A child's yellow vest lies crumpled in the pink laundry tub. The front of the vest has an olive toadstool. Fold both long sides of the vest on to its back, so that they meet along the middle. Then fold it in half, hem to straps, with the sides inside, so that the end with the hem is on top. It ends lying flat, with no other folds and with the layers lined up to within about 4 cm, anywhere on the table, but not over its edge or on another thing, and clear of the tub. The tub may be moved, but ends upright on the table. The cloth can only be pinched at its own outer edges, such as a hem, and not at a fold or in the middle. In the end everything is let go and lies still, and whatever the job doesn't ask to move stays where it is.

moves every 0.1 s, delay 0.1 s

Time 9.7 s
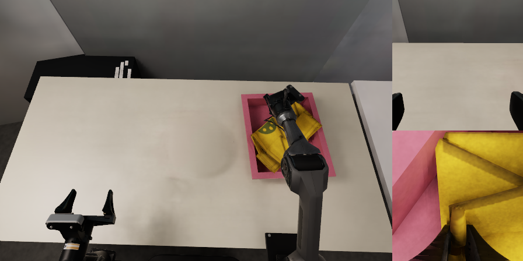C565 R587717371535590527557503418013 L426675285502523597600499498100

R499503499499501501488
R499503499
R500503498
R499502499
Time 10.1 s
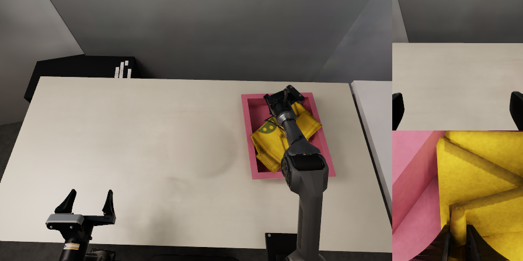C565 R587717371535590527557503418012 L426675285502523597600499498100

R500502499
hold
hold
hold
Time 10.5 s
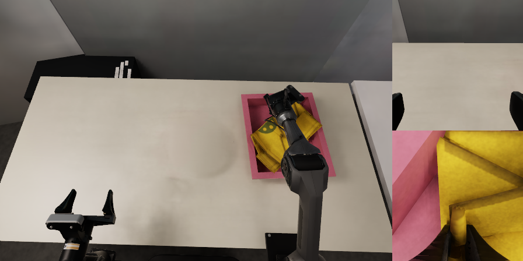C565 R587717371534590527556503417012 L426675285502523597600499498100

hold
R500486499 L499500501498500501460
R500471499 L498499501496499501460
R500465500 L498499502496499502460
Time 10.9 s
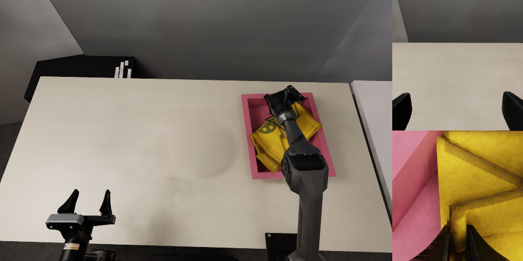C565 R587717370534591524555501417012 L426675285502524597600500498066

R499453499503497500490 L498499502495499502467
R499443498507495500490 L498499502495499502480
R499438496509494500490 L497499502495499502493
R498439490510493501490 L497499502495499502500
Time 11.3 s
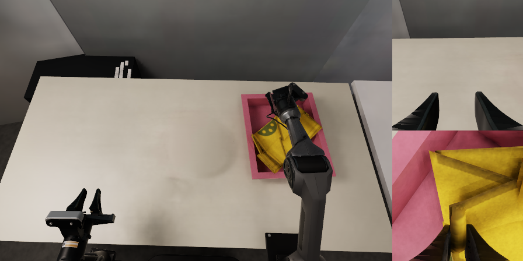C565 R586707367532592524557501418012 L425675286500529596600502499033

R497443485511492501490 L498500502495499502500
R496445484512491502490 L498500502495499502500
R497454491511492501490 L498500502496500501500
R497453491512492501490 L499499502496500501500
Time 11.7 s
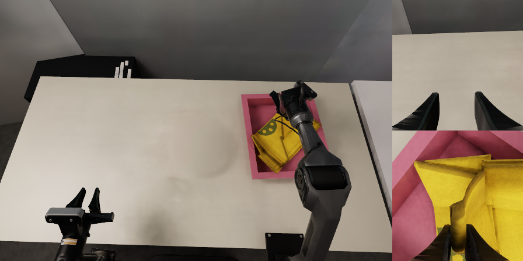C565 R585693360527591531563508422012 L425674286499533594600504499033

R496451487512491501490 L499499502495500501500
R496447484513490501490 L498499503495500501500
R497453490512492501490 L498500502496499501500
R496453489512492501490 L498500502496500501500
